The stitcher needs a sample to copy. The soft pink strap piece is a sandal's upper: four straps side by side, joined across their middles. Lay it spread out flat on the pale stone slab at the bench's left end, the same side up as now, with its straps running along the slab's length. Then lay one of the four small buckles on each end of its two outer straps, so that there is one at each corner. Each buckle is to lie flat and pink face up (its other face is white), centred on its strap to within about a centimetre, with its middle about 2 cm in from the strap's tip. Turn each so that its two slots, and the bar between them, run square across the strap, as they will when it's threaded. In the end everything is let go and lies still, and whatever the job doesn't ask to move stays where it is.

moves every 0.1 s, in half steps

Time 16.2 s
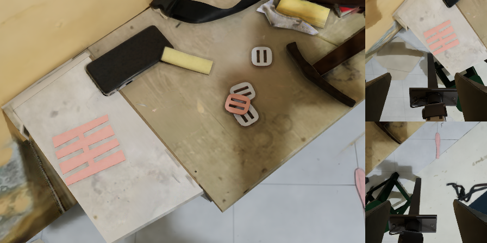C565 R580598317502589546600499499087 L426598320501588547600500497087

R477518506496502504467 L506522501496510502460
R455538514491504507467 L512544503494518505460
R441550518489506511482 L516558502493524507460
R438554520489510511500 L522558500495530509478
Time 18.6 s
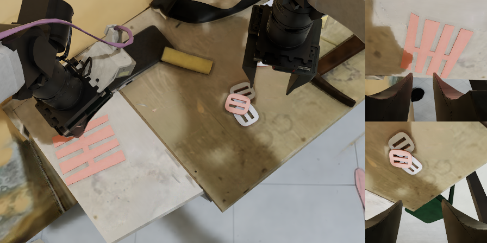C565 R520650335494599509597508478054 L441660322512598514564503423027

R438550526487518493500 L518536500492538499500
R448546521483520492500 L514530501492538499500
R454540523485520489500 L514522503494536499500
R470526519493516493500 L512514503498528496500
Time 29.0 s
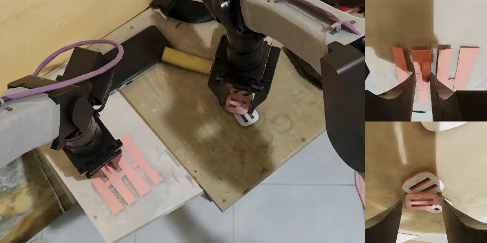C565 R510673338501600498595498469054 L451674309488599512579502562019

R500500500500500500481 L502500500500500500514
R500500500500500500481 L502498500
R494500503500502504489 L500498500
R488498503501502506495 L502498502500500500490
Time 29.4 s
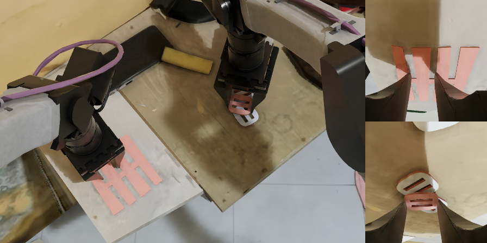C565 R511673338504600498595496470041 L451674309489599512579502562029

R488498503501502506495 L502500502500500500490
R488500503501502506495 L502500502500500500494
R488500503501502506505
R488498503501502506500
R488500503501502506500
R488500503501502506500 L503490512
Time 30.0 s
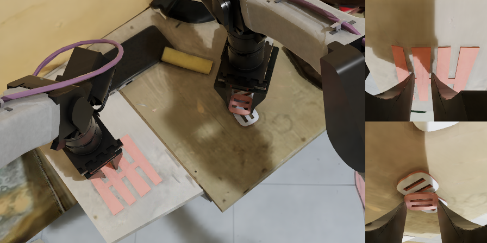C565 R511673338504600498595496470041 L451673309488599512579502562022

R488498503501502506500 L506480520
R483484512501502506500 L508464521
R480472520501502506500 L505456514
R469458513501486508500 L494460503
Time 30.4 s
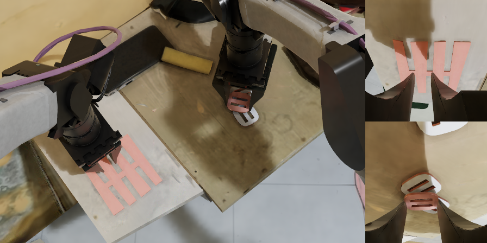C565 R510673339504600498595496471041 L452668310488599510579503562022

R464448500501470508500 L486460501504500498500
R448446477501458508500 L473464495
R434448462501452508500 L461468490
R447460467501464508500 L471480491
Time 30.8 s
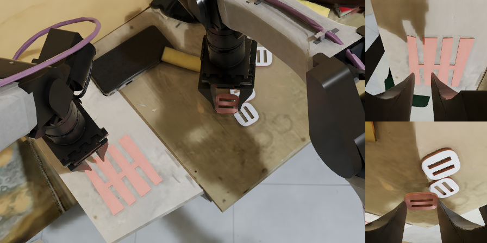C565 R503668335504600498599496490041 L447662309488598513577501564022

R444462465501468508500 L470488483498506498500
R442458461501470508500 L467494473496506498500
R440454462501470508500 L465494469496506496500
R429454455503468510500 L465496467496506496500
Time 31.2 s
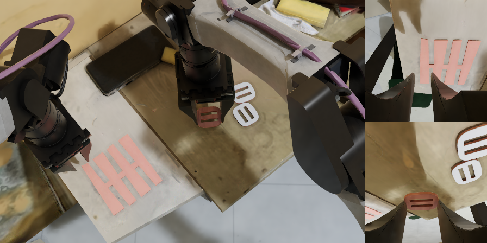C565 R495665327505600498600496507041 L442659308488598514577500564022

R427458451503468510500 L466500465494506497500
R429462449501468508500 L466502463494508499500
R427462449501466508500 L464500463494508497500
R427468449499466508500 L462498464494508497500
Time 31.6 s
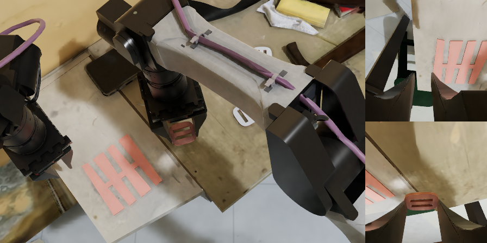C565 R483662318504600500597497526041 L435657304488598514576500564022

R435476452499468506500 L466500465494508497500
R435480450497464506500 L464498463496508496500
R435480450497460506500 L460496460496508496500
R450482465499470506500 L471500467496508496500
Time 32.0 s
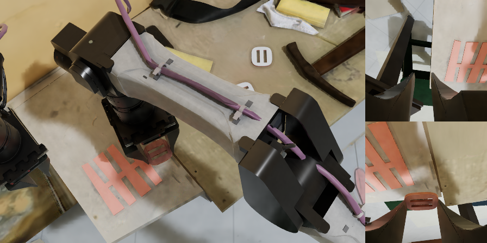C565 R473661310504600500590496544041 L428655300488598514576500565022

R461488474499468506500 L471498467496510496500
R474488482497466506500 L468498465494510497500
R481488490497470506500 L473500469496510496500
R489500495497480506500 L482500478496510496500
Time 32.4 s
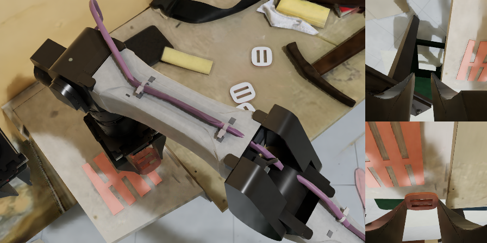C565 R470662307504600500582497557041 L422653296487598513576501565022

R489506495497490506500 L488500481496510496500
R495512492496494504500 L490500483498508496500
R497506492496498504500 L491498487500506496500
R499498492 L493498491500506496500
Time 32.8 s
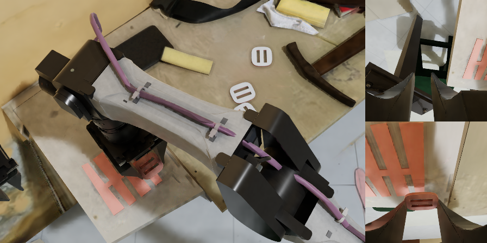C565 R470668307505600499580496560041 L420652294487598512577502564022

R493488495499500506500 L495498490500506496500
R491484495499500508500 L495498492500506496500
R491484495499500508500 L495496492500504496500
R493482495499500508500 L496496496500504496500
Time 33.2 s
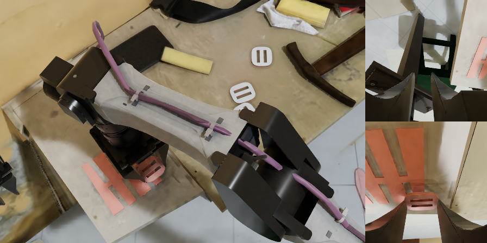C565 R470672307506600499580496560041 L418652292488599511577503563022

R491472495499500508500
R491466495499500510500 L500496502502504496500
R490462497499500510500 L502496504504504496500
R490462497499500510500 L502496504
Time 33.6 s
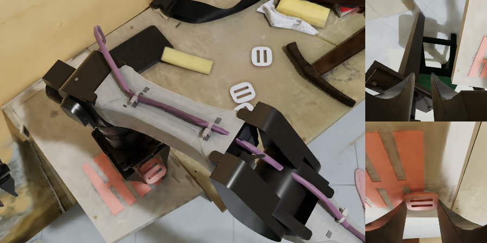C565 R470673306507600498580496560041 L418652292489599511578502563022

R490458497501500510500 L502496504
R488458497501500510500 L502498504
R490458499501500510500 L500498504
R488466501501500510500
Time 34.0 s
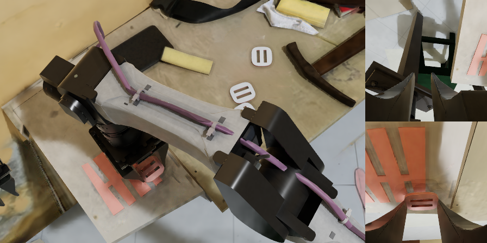C565 R470670307504600499580498560041 L418652292490599512579501562022

R492478501501500506500
R496492500
hold
hold
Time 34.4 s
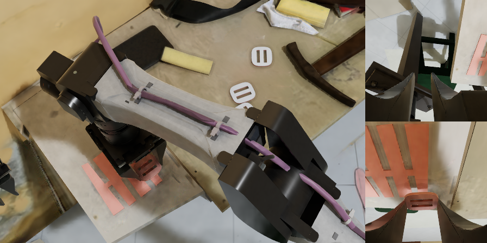C565 R469668306502600499580499560041 L418652292490599512579500562022

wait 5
R509504491
R517508484
R520510482
R515516485
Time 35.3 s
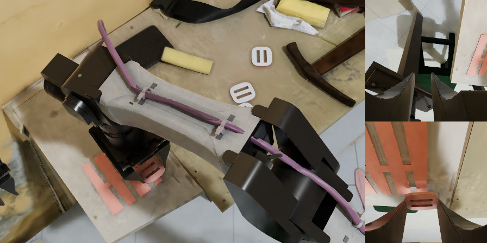C565 R470668305501600500580499560041 L418652292490599512579500562022

R511522489
R509526491
R507526493
R505526493
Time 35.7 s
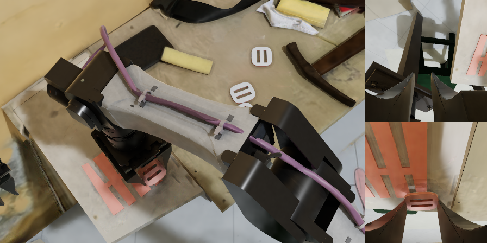C565 R471670305501600500580499560041 L418652292490599512579500562022

R507528493
R509526491
R509520491
R509516493
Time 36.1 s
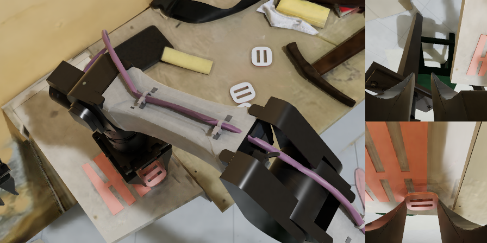C565 R471672305501600500580499560041 L418652292490599512579500562022

R507514493
R507514493
R507514493
R505512493
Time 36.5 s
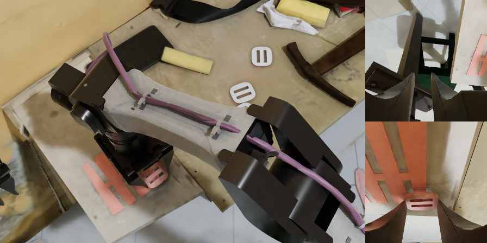C565 R471673304502600499580499560041 L418652292490599512579500562022

R504506496
R500504498
hold
hold
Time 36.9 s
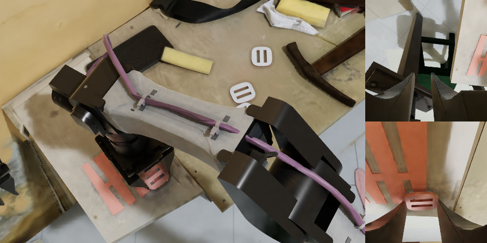C565 R472673304502600499580499560041 L418652292490599512579500562022

hold
hold
R500502500500500500514
R500502500500500500510
R502502500500500500505
